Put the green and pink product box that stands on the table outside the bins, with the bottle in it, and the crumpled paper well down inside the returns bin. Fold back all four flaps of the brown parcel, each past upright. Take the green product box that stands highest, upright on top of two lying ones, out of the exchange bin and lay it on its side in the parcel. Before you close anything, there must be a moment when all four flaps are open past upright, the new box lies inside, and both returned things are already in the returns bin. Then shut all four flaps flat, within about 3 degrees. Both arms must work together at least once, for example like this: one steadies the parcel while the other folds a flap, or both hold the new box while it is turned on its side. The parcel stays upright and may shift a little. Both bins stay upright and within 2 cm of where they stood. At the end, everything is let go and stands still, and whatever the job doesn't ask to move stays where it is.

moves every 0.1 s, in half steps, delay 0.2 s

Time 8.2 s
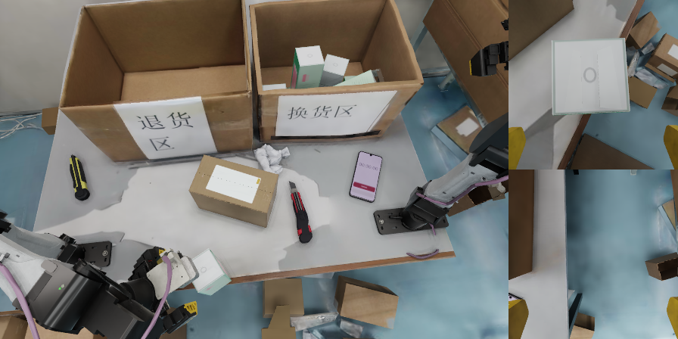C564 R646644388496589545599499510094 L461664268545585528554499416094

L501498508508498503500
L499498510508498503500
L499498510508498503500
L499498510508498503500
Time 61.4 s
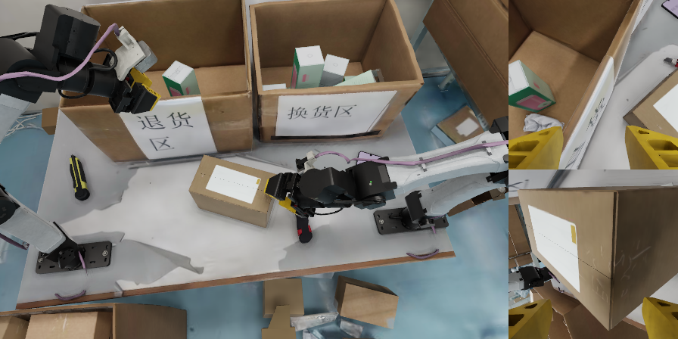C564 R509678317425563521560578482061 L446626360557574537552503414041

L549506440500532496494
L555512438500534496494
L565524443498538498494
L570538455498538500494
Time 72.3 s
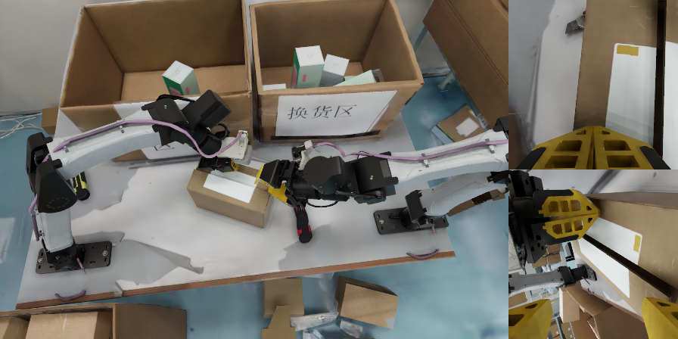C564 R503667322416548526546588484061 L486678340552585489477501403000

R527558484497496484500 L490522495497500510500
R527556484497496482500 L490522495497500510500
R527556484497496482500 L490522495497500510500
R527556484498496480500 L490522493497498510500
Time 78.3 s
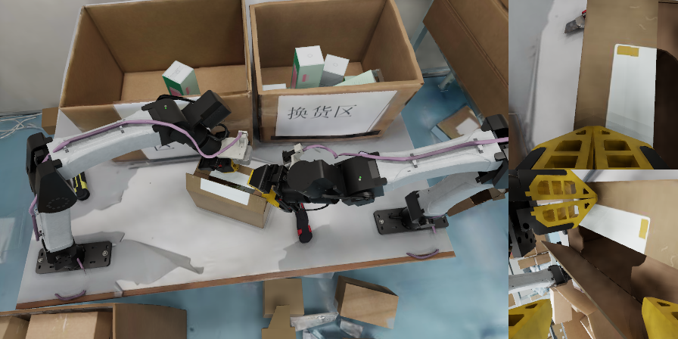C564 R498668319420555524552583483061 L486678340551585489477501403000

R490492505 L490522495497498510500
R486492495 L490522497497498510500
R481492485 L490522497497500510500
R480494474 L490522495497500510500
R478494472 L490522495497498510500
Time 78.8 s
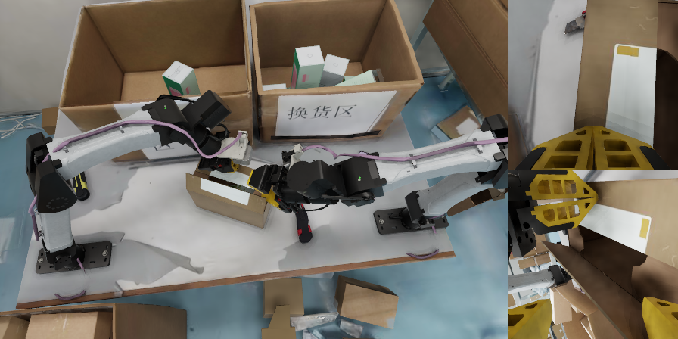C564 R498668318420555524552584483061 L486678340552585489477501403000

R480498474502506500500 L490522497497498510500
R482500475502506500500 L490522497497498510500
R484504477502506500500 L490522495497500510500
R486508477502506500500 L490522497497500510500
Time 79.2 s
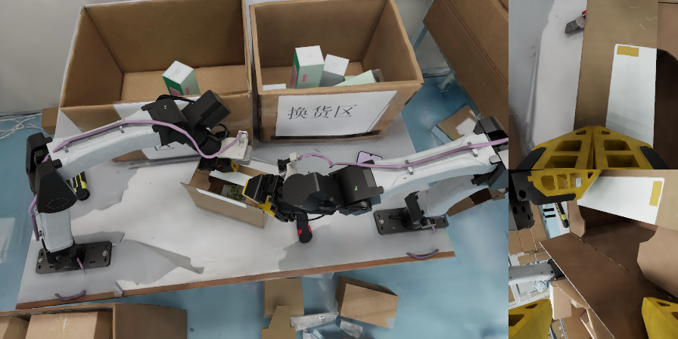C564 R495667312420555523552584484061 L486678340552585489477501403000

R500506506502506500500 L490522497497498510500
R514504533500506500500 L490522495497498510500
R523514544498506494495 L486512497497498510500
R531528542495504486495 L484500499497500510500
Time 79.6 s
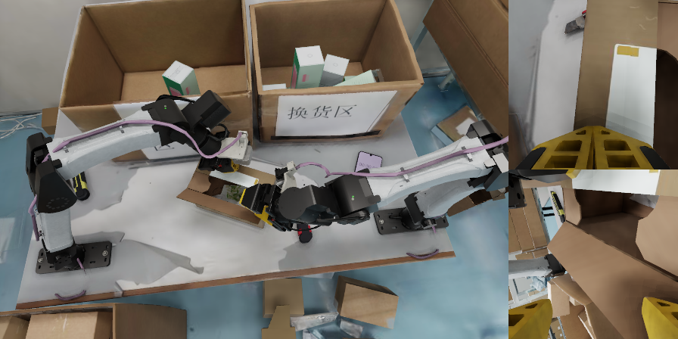C564 R494668308420555524553583484061 L486678340552585489477501403000

R530534526493500481494 L482488499497500510500
R533546515492498477494 L480474500497498508500
R529548508493498481494 L480448494500498506500
R526546506495500488494 L485424491
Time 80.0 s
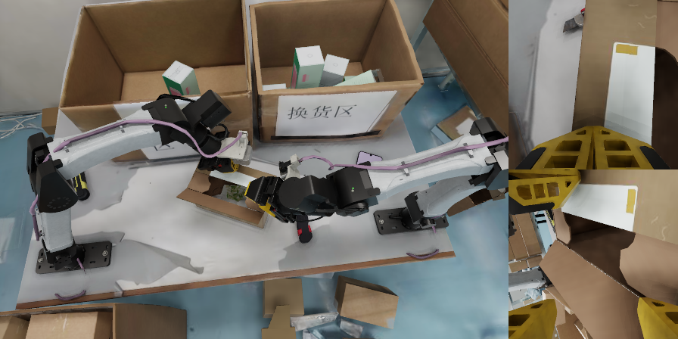C564 R497672313424560525557580481054 L485678339550586488477500403000

R518534503496500494494 L492424495
R512528503498500498494 L499426490514500495513
R512532503498500498494 L497436486524502498513
R510532503498500498494 L499438488524500496509
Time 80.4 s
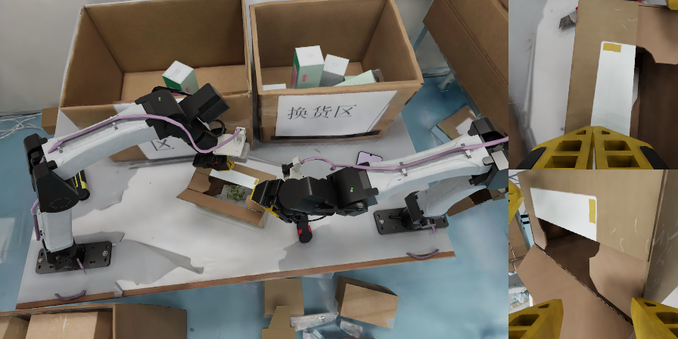C564 R500677314427564523561577480045 L483672338546588487477498403001

R512540503498500496494 L502432494535500491517
R514548503498500494494 L504428500545500485517
R514548503499500492494 L502428506541500483510
R514546503499500488494 L508432507546500481518
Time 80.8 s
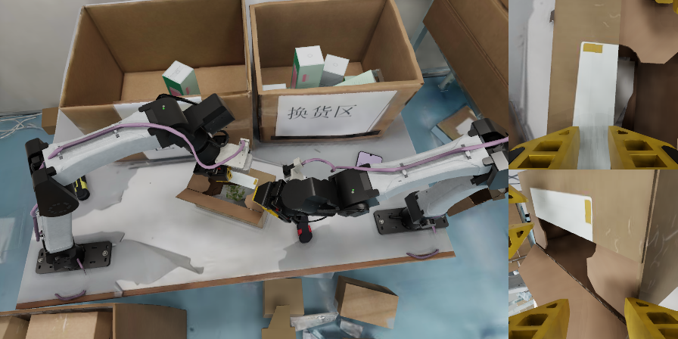C564 R500677314425562523559578480036 L483673334540591494474505404023

R516544503499500486494 L515438509552502482517
R516542503501500486494 L515446509558502482526
R514542505501500488494 L519442508560502482518
R514540505501502488494 L519434515550500480510
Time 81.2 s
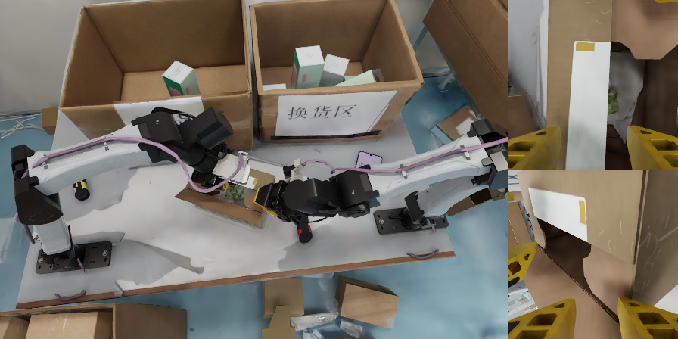C564 R500678314424561523558579480027 L482673331539592509471522407048

R512538507501502488494 L520428522550500478518
R512536507501502488494 L519428519552500476517
R512534507501502488494 L515432517544500477509
R510532507501502490494 L515430515532498478500
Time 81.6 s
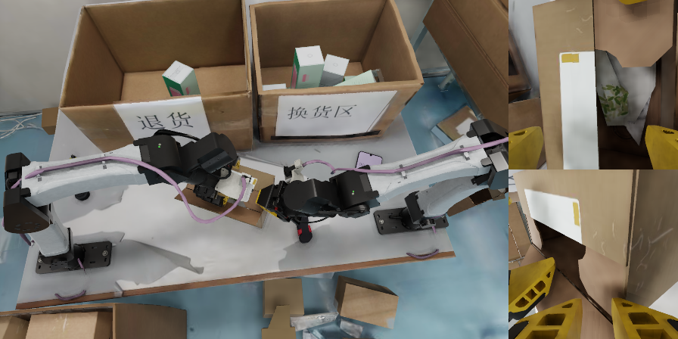C564 R501679314425562523558579480019 L483675328539588526467540415074

R510532507501502490494 L515434519520498479500
R508530507501502492495 L513436519513496481500
R508528507501502492495 L509440517511498481500
R508526507501502492495 L509440513509498483500
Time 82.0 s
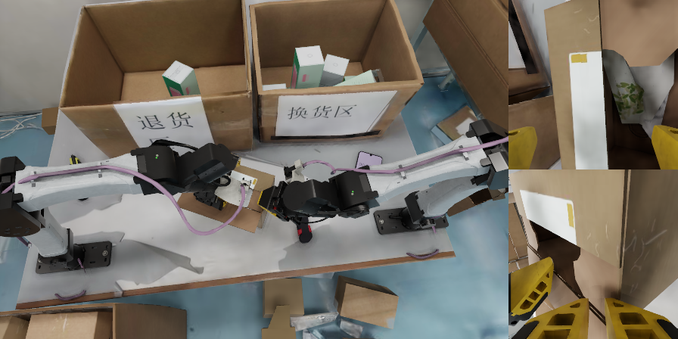C564 R501680314426563523559578480009 L484674328541584536466550420078

R506524506500502494500 L509440513509498483500
R506524506500500494500 L509438513507498483500
R506524506500500494500 L509440513508498481500
R506522506500500494500 L509440513508498481500
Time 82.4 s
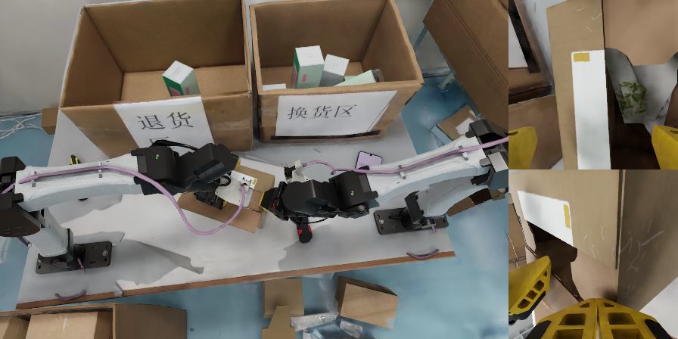C564 R501680314426563523560577479000 L484674329541583537466551421078

R504520504 L509440511508498481500
R504520504 L509440511507498483500
R504520504 L509438511507498483500
R504520504 L509438511507498483500
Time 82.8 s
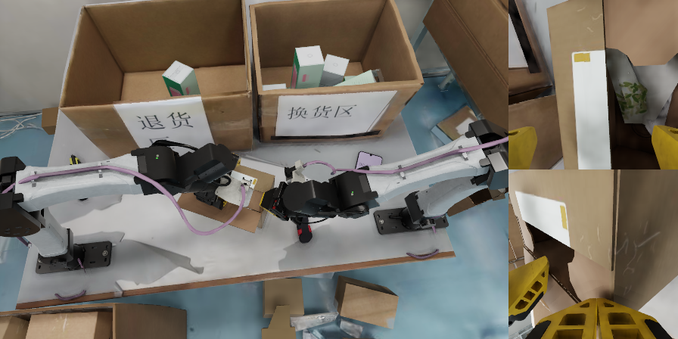C564 R501681314426564523560577480000 L484674329541583537467551421078

R504520504 L509438513507498483500
R504520504 L509438513507498483500
R504518500 L509438511507498483500
R504518502500500494500 L509438511507498483500
R504518502500500494500 L509438511507498483500
R504518502500500494500 L509440513507498483500
R500500500500500500500 L500500500500500500500
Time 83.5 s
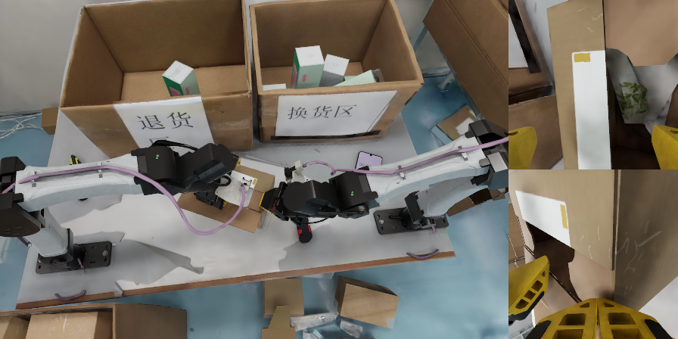C564 R501681314426563523560577479000 L484674329541583537466551421078

L500500500
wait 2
L502496502
L502496502
L505488508502500494500
L508472521505500484500
L512462527508500481500
L510464521506500480500
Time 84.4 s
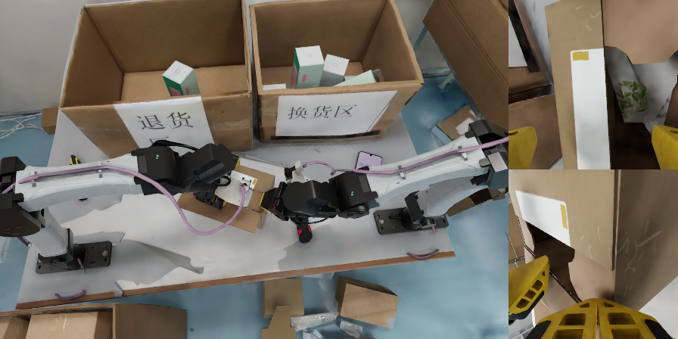C564 R501681314426563523560577479000 L484674329541583537466552421078

L509466517505500484500
L505466512503500486500
L505466508503500488500
L503466508503500488500
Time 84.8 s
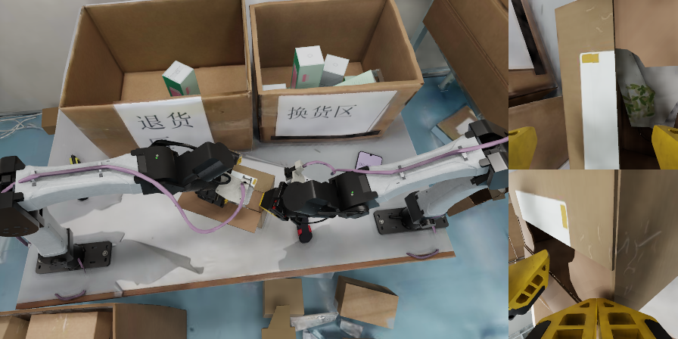C564 R501681314426563523560577479000 L485674330543581538467554422078

L503466508503498488500
L503466508501498488500
L503466508501498488500
L503466508503500488500
L503466508503500488500
L503466508503500488500
L503466508501498488500
L503466508501498488500
L503468508501498488500
L504468506503500490500
L504468506503500490500
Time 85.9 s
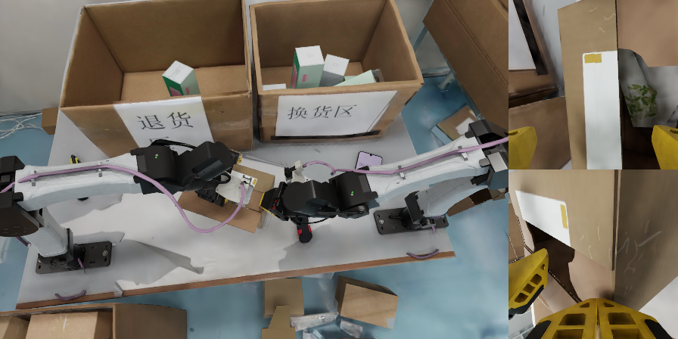C564 R501681314426563523560577479000 L485674331544581539467554423078

L504470506503500490500
L502470506501500490500
L504470504501498490500
L502470506501498490500
L502470504501498490500
L502470504501500490500
L502470504503500490500
L502470504503500490500
L504472506501498490500
L504472504501498490500
L504472504501500490500
L504472504501500490500
L504472504501500490500
L504472506501500492500
L504472506501500492500
L504474504501500492500
L504474502501500492500
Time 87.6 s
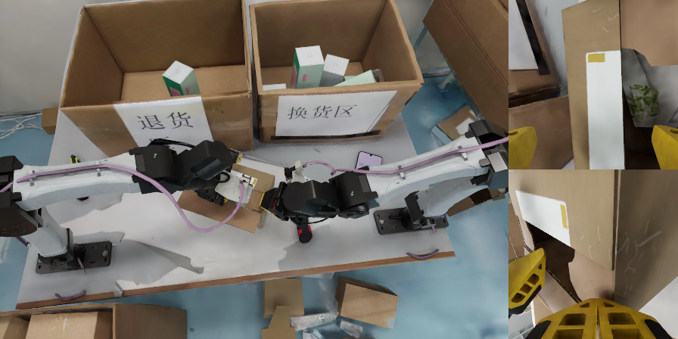C564 R501681314426563523560577479000 L485673331545581539468555423078

L504474502501500492500
L504474502501500492500
L504476502501500492500
L504476502501500492500
L504478502503500492500
L506482502502500494500
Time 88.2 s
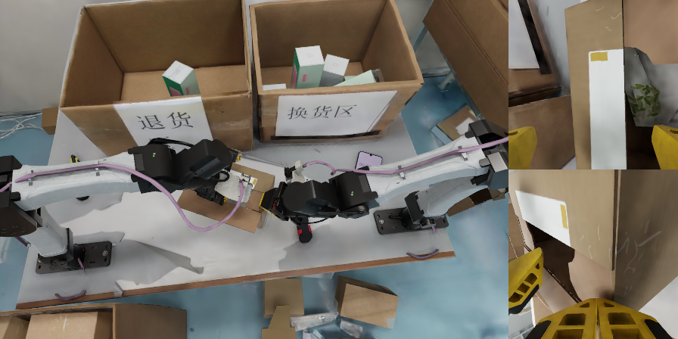C564 R501681314426563523560577479000 L485672331545580539469555423078

L504486502
L504488502
L504488502
R500504500 L509502515
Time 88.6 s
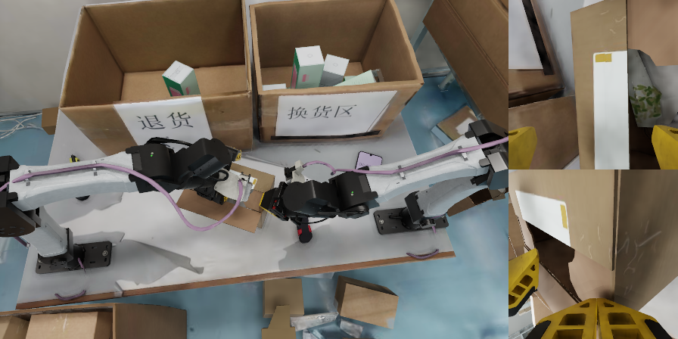C564 R501681314426563523560577479000 L485671331546580539469556423078

R500506500 L512516527
R500506500 L515528535
R500506500 L516542533
R500506500 L518552527
R502506500 L520560524
R502506500 L518550521
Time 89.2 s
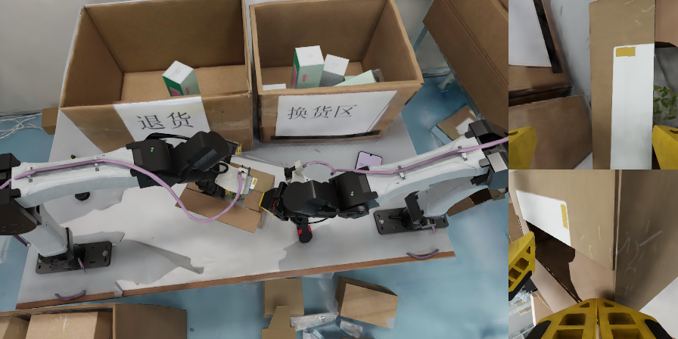C564 R501681314426563523559578479000 L485672336548577541472558423078

R502506500 L514546521496502504500
R502506500 L509538515495500508500
R502506500 L505528510495500510500
R502506500 L505518508495500512500
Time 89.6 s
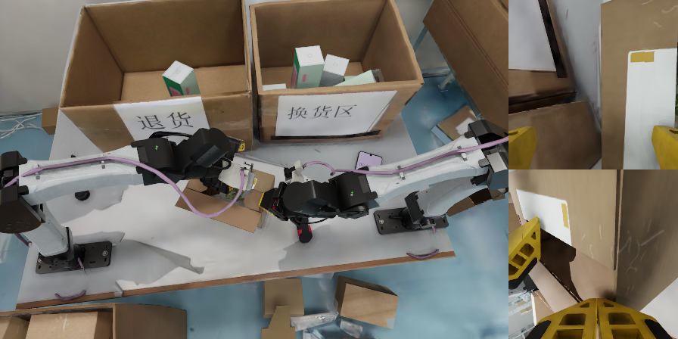C564 R501681314425563523559578479000 L488672339551576541473559424078

R502506500 L503506508495500512500
R502506500 L503494510497500510500
R502506500 L503484510498500506500
R502506500 L505482512498500506495
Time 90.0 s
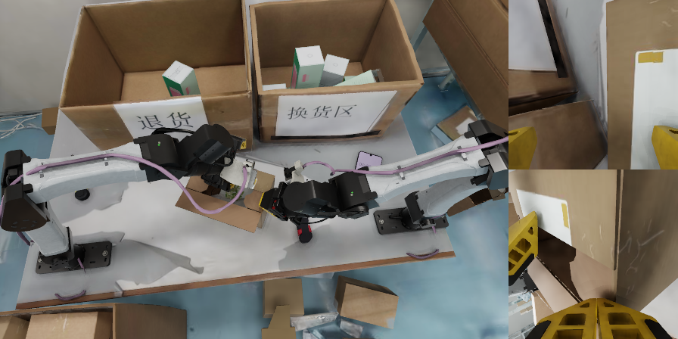C564 R501681314425563523559578479000 L488671340550577541472558424078

R504506500 L507484517495500508495
R504506500 L510494527495502508494
R504506500 L512504533495502510494
R504506500 L511526537495502510494
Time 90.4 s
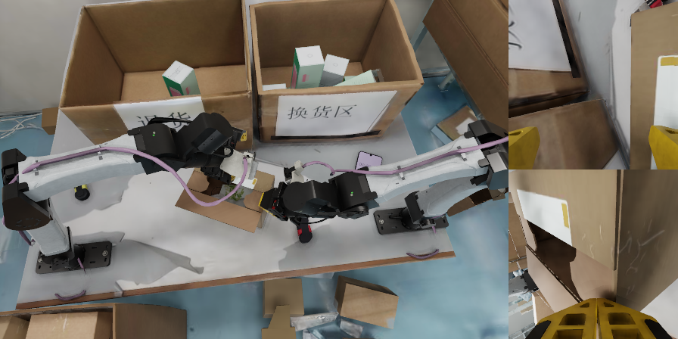C564 R501681314425562523559578479000 L489664342551576541473559424074

R504506500 L515540539495502510494
R504506500 L515550535495502510494
R504506500 L519550536495502508494
R504506500 L508522501496502504494
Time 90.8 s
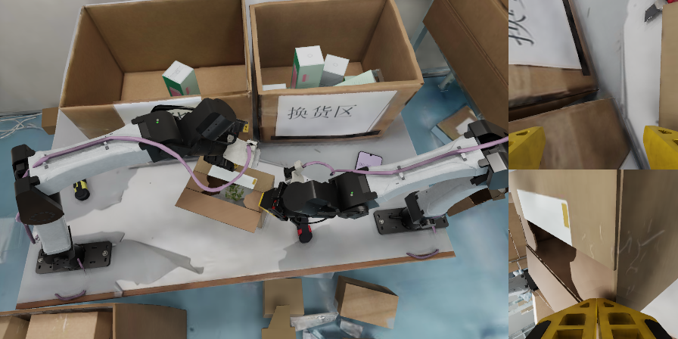C564 R501681314425562523559578479000 L491664349549577541473559424065

R504506500 L500496472498502502494
R504506500 L497486464498504502494
R504506500 L489480457498502502494
R504506500 L485476455498500500494
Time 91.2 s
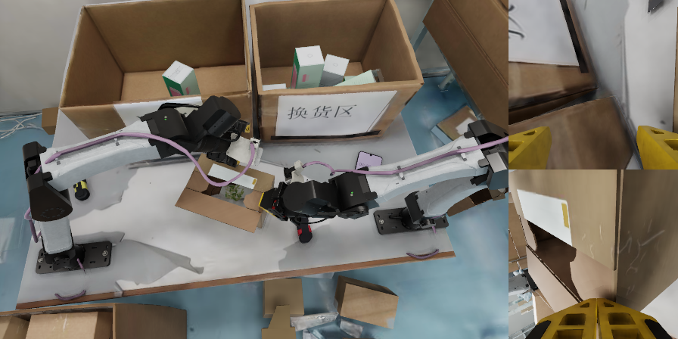C564 R501681314425562523559578479000 L491667351547578541471557423057

R504506500 L481476456498498500494
R504506500 L483482461498496500494
R504506500 L484486469500496502494
R504506500 L486492477500496502494
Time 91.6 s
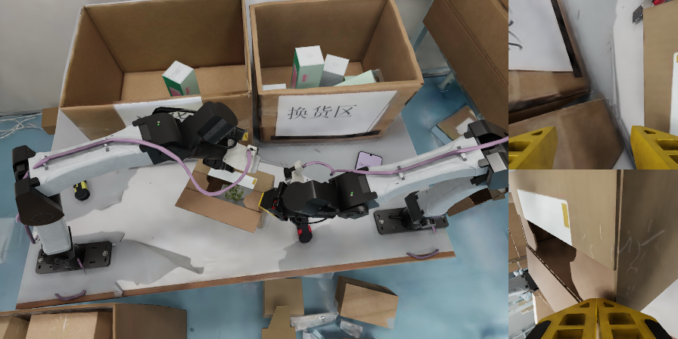C564 R501681314425562523559578479000 L490664344549578539470557423049

R504506500 L488494479500496502494
R504506500 L487492481
R504506500 L488490479
R504506500 L487490481
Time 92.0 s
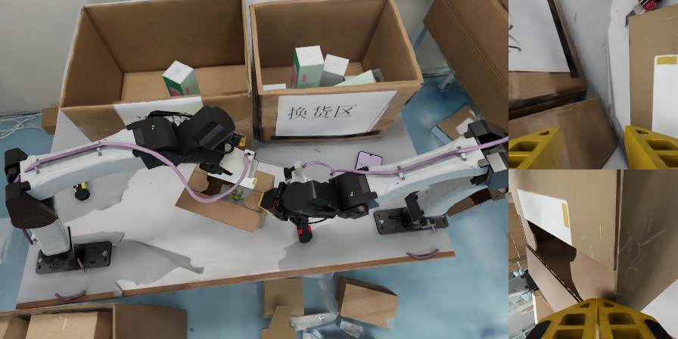C564 R501681314425562523559578479000 L489662341549578539469557423041

R504506500 L489492485
R504506500 L491494491
R504506500 L492498493
R504506500 L494498496
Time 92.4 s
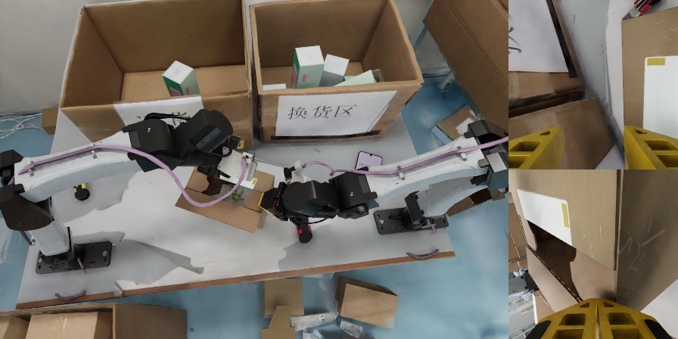C564 R501681314425562523559578479000 L488661339549578539470557423040

R504506500 L494498496
R504506500 L494498496
R504506500 L494498496
R504506500 L494498494
R504506500 L494498496
R504504500 L494498496
R504506500 L494498496
R504506500 L494498494
R504506500 L494498494
R504506500 L488512475500496502527
R504506500 L479526456500496502527
R504506500 L481540456500496500525
R504506500 L492540471502496496511
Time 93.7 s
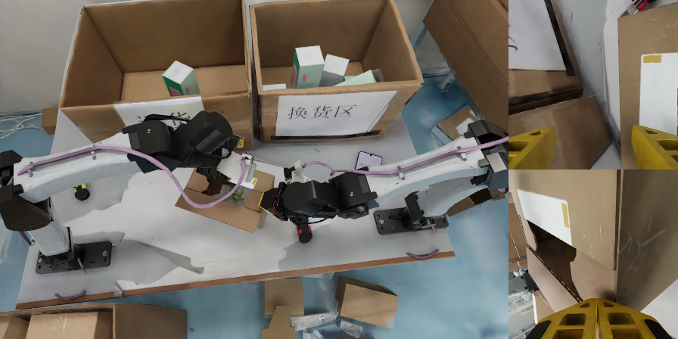C564 R501681314425562523559578479000 L487663337547579538469556423058

R504506500 L504534496503494492509
R504506500 L512532507505494490500
R504506500 L513524513505494490500
R504506500 L513520513505496490500
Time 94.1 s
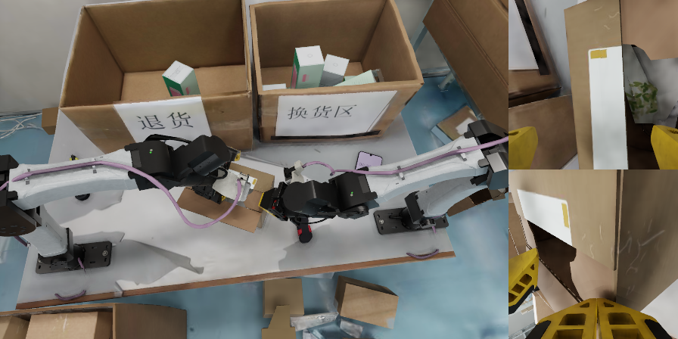C564 R501681314425562523559578479000 L484672331545581537466554423078

R504506500 L513514517503496492500
R504504500 L511516519502496494500
R502504500 L507512515
R502504500 L509516515
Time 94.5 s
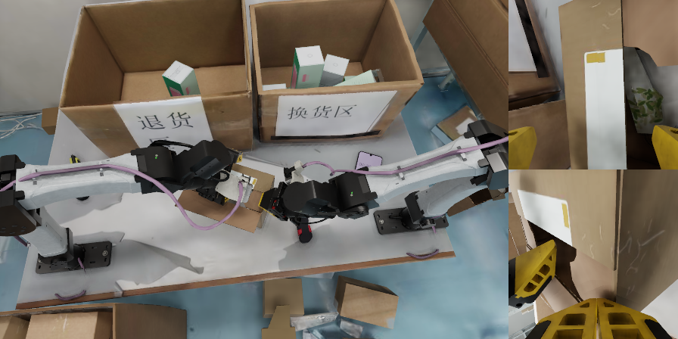C564 R501681314425562523558578479000 L485676333547579538469556423079

L509520517
L509522517
L507528519
L509534517
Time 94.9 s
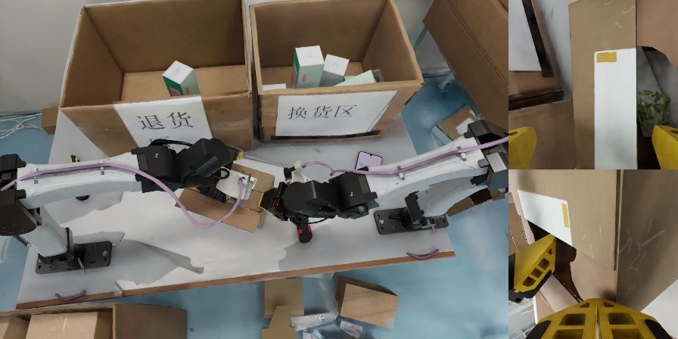C564 R501681314425562523558578479000 L486675335549578540471557423079

L509540517
L509538511498500506500
L508534507498500506500
L506530502
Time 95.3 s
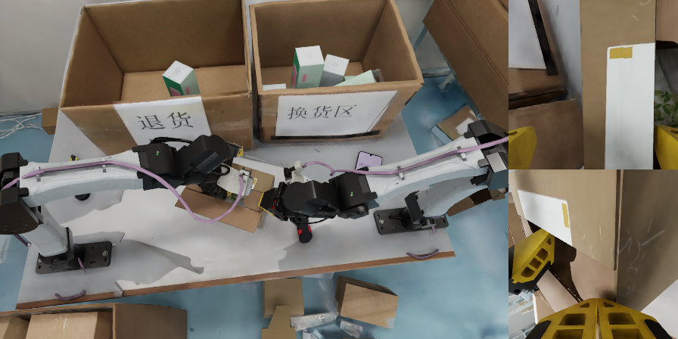C564 R501681314425562523558578479000 L486676337549577541472558424079

L506526502
L506526502
L506526502
L506526502
L506526502
L506522502
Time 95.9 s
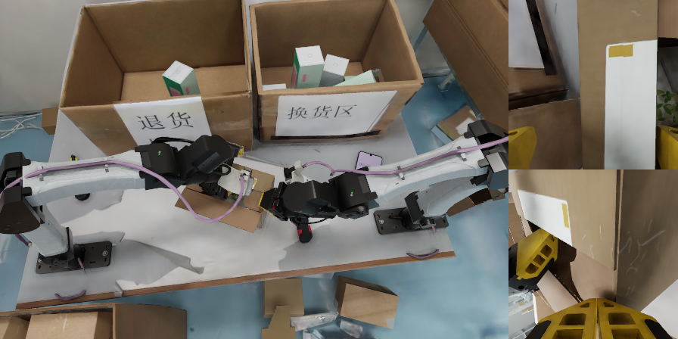C564 R501681314425562523558578479000 L486677337549577541472558424079

L504512502
L502502502
hold
hold
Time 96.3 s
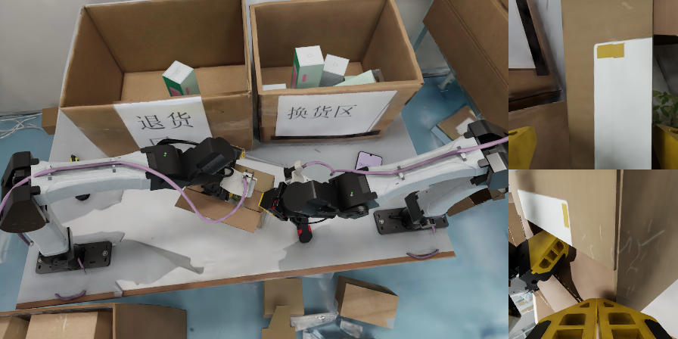C564 R501681314425562523558578479000 L487680337547579540470557423079

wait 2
L503496508
L507496515
L509490517
L509484515
L507474509
L504470502
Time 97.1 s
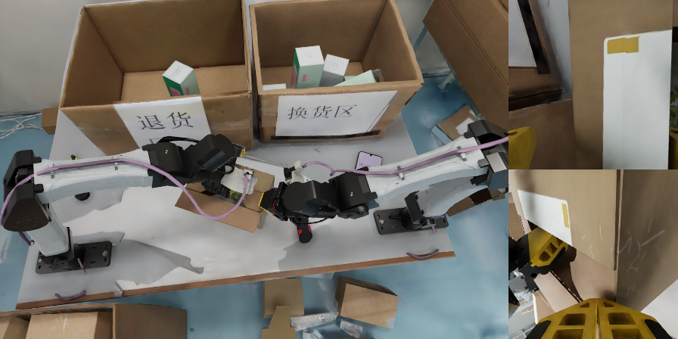C564 R501681314425562523558578479000 L487681340547579540471557423079

L502468502
L500468502
L500468504
L498470504
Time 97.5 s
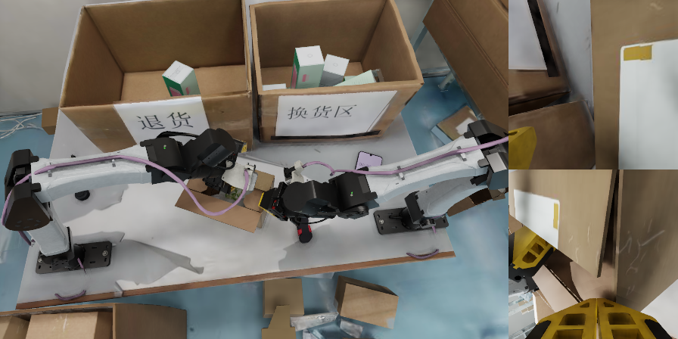C564 R501681314425562523558578479000 L488676340548578540471557423079

L500470506
L499468508
L499468510498500504495
L499468512498500504495
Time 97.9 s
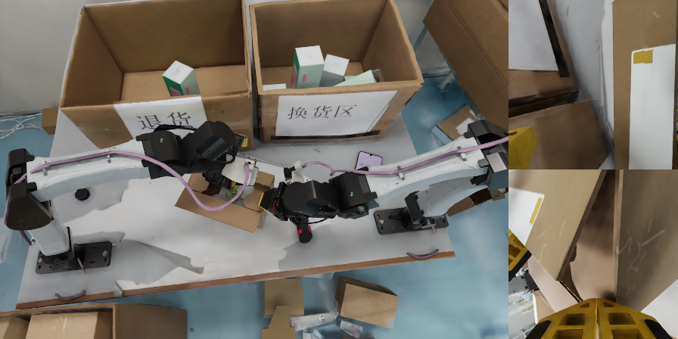C564 R501681314425562523558578479000 L489671341549577541472558424079

L500478520498502504494
L502486526498502506494
L504502530498502506494
L506512531498500506494
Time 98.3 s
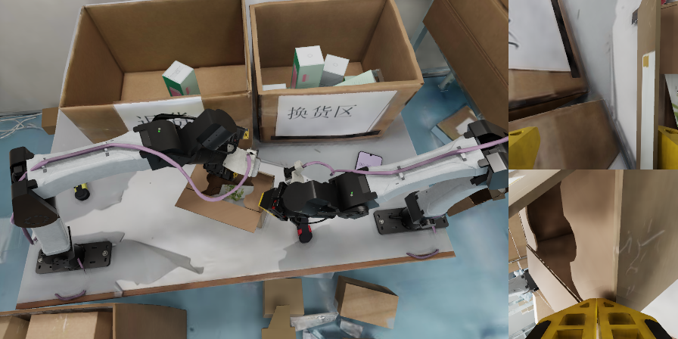C564 R501681314425562523558578479000 L490666345549577540472558423073

L506520529498502504494
L508522527500502504494
L507514519500502502494
L507502511500502500494
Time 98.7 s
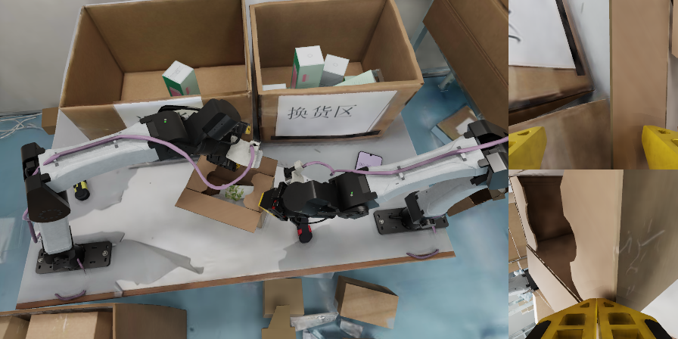C564 R501681314425562523558578479000 L491668350547579540471556423064

L500474478500502496494
L492452453502502496494
L478430416502502496494
L460410389502500496494
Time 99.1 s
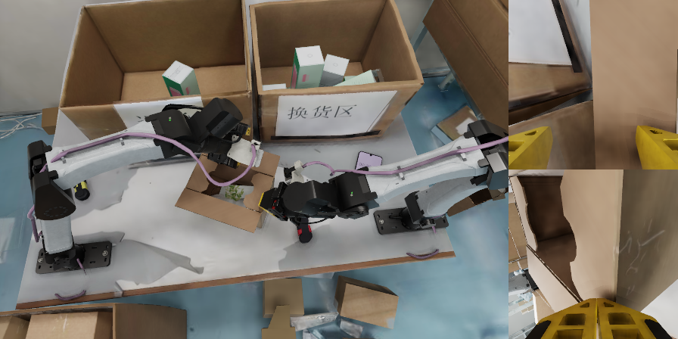C564 R501681314425562523558578479000 L491671352546580539470555422056

L463418409502498496494
L468442451502494496494
L475476488500492500494
L475496506500490504494
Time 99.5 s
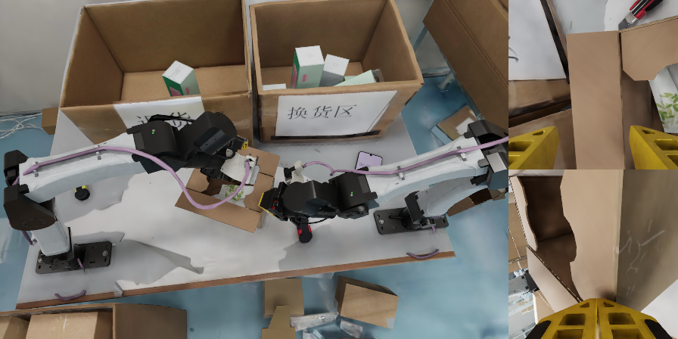C564 R501681314425562523558578479000 L490661337550578537468557424047

L480496504500492504500
L482494503500492504500
L484492501502492502500
L484492501502494502500
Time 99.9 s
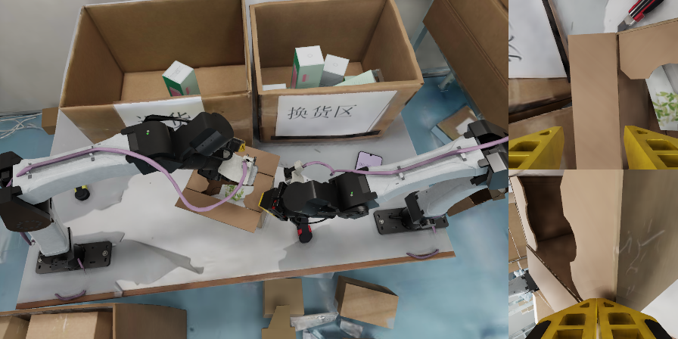C564 R501681314425562523558578479000 L489660336550578537468556424041

L486490503502494500500
L488490501
L488490501
L488490501
L486490501
L488490501
L488490501
L488490501
L488490501
L466474497510508507500
L444458492519520513500
L423448482523536516500
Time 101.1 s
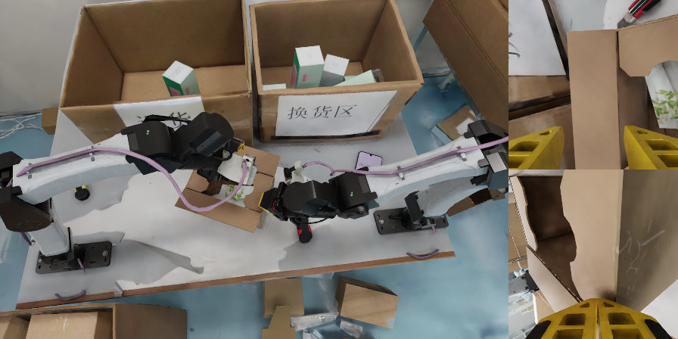C564 R501681314425562523558578479000 L488660336549579538469556423041

L416440476527544512500
R496486506500494498511 L414454465522552506507
R489472509500490496511 L421472454516556501507
R485458513500484494519 L432486443510562495511
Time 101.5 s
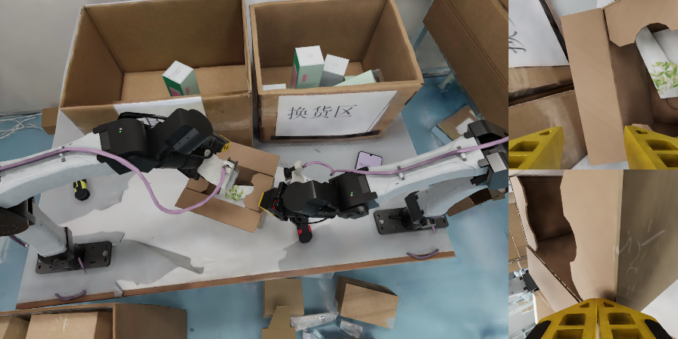C564 R501681314425562523558578479001 L478654335549578539455561434042

R483450515502482494512 L443488437507564488507
R462442523502482498522 L447486434505566484511
R444436528504482500516 L449484432505566482507
R417442530504486506522 L453484434503564482511
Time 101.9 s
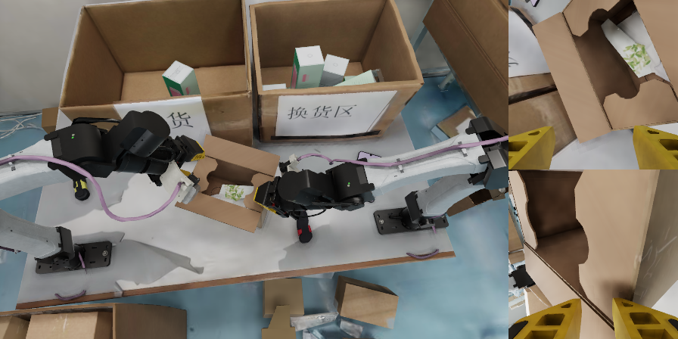C564 R500679315428567517565574482025 L463654328557577528440563450055

R406448527503490510514 L457486435503560484507
R410450519503492514508 L468486441501552486500
R408454519501494514514 L464492441501552488507
R404452523501496514514 L459496439501552490507
